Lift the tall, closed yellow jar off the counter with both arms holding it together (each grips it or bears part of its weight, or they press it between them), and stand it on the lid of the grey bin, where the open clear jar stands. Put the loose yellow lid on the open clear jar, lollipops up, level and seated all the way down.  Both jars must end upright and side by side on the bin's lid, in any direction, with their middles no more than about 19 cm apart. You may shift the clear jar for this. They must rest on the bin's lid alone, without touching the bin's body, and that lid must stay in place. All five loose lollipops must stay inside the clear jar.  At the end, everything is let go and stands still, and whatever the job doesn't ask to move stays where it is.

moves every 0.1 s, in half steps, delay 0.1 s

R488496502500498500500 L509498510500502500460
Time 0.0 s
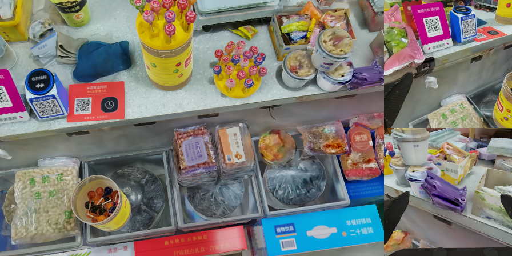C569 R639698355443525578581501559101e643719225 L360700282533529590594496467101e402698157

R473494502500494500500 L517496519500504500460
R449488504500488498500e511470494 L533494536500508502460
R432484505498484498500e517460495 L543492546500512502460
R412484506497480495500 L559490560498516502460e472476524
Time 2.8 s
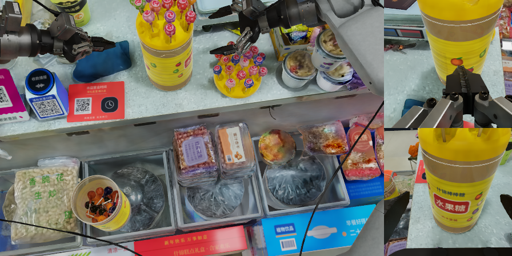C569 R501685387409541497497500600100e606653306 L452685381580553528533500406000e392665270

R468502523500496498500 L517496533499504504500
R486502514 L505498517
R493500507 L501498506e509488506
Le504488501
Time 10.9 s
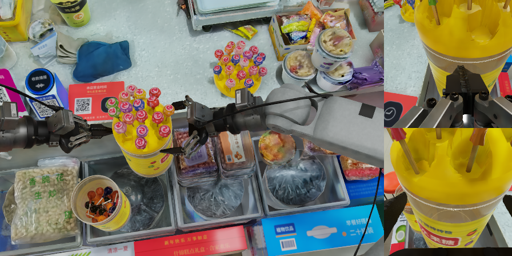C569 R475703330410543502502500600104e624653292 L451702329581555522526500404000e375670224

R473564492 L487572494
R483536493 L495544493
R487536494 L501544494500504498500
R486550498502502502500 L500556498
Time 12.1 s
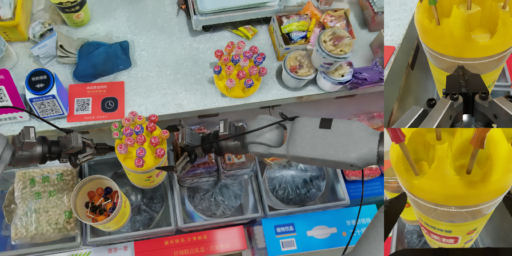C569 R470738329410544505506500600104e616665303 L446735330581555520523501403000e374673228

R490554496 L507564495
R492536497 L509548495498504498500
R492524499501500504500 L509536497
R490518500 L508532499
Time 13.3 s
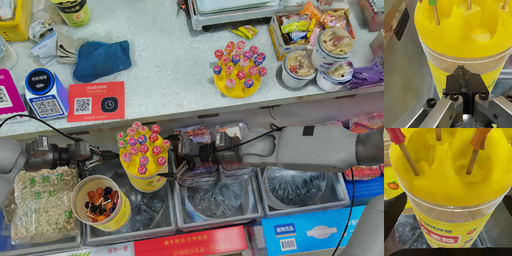C569 R469757330410544506507501600104e611674309 L445755330582555518521500402000e375675236

R490490498 L513502496
R490484498 L513498496
R490484498 L513496496
R490484498 L513496496
R490484498 L513496496
R492484499 L513496496
R492484499 L513496496
R490484498 L513496496
R490484498 L513496496
R492484499 L513496496
R492484499 L513496496
R490484498 L513496496
R486486498 L509500495
R482486499 L505502495
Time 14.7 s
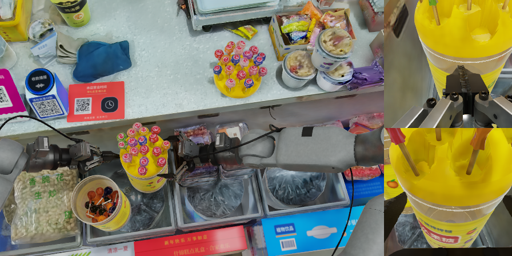C569 R469758330410544507508501600104e610675309 L445756330582555518521500402000e375675237

R478486498 L501504494
R478486498 L501504496
R478486496 L501506494
R478486496 L503508494
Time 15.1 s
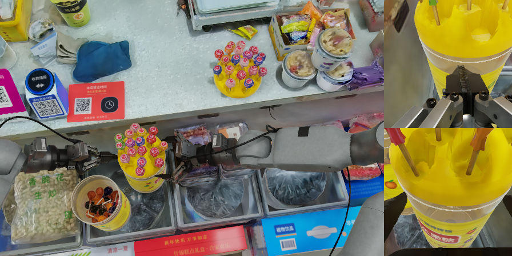C569 R467760330410544507508500600104e609676310 L443757330582555518521500402000e375676237

R478488496 L503510494
R480484497 L505506495
R484484497 L509506495
R486488498 L513508496
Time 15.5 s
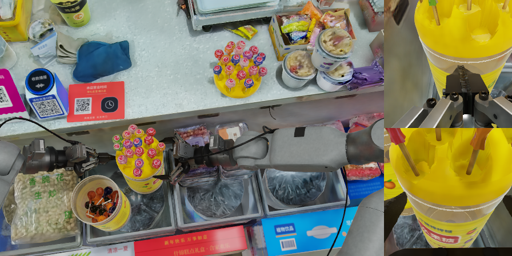C569 R465761330411544507508501600104e607677311 L441759330582555518521500402000e375676237

R486492498 L513512494
R500500500500500500500 L500500500500500500500
R500500500 L500500500
R502498500 L500500500
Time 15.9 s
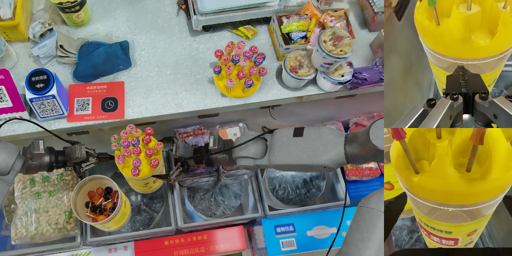C569 R465761330410543507508500600104e607677311 L441760331581555519522501402000e376676237

R502498498 L498500500
R504496499 L496500499
R504496499
R504498499
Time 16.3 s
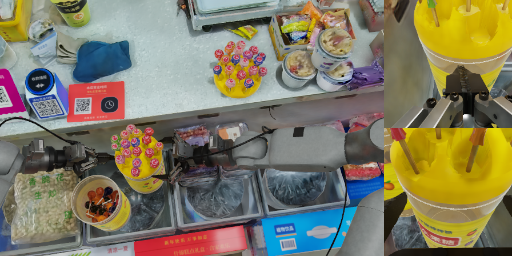C569 R465761330410544507508500600104e607677311 L441759330582555518521500402000e376676238

R504498501 L498502502
R504498501 L498502502
L498502502
hold
hold
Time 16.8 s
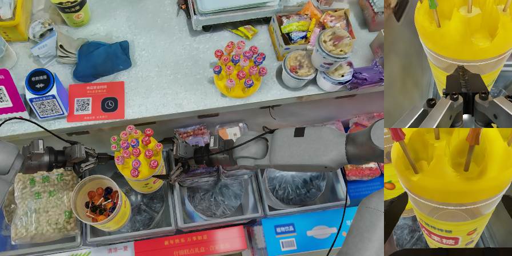C569 R465761330410543507508501600102e608677311 L441759330582555518521500402000e376676238

hold
R512498500 L492500501
R525498498 L486500500
R543486495 L478492496
R554474491 L472484495
R562446494 L462474498
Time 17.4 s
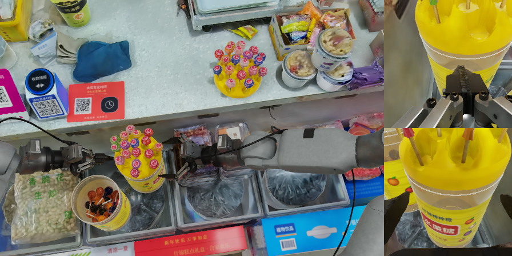C569 R471758329410543507508500600101e613675307 L438759330582555517521500402000e375676237

R562426494500504498500 L458468497
R551404500500506498500 L449466492502492498500
R541394499501506496500 L444464485503484496500
R540388504501506496500 L437462476503480494500
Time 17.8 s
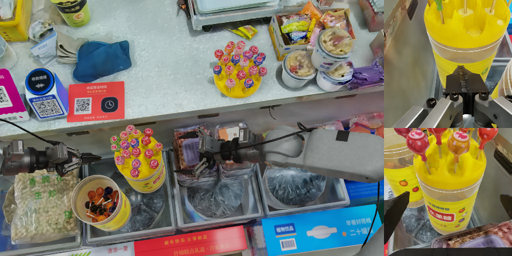C569 R485741330412546510512501599101e628668293 L428752328581554522526501403000e374677229

R539386506501506496500 L440460470503480492500
R545392520503506496500 L440462468503480492500
R548396528503506496500 L441464464503478492500
R555406547501510492500 L448470457503478492500
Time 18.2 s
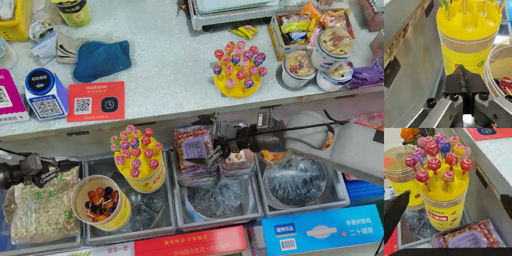C569 R493722331413548513515501599101e636663281 L417746322580549534538501408000e374680214

R561414561500512490500 L456474448503478492500
R565424575500514490500 L468484438505480493500
R567436586500514490500 L477488431505482493500
R568446590500514490500 L488498427505486493500
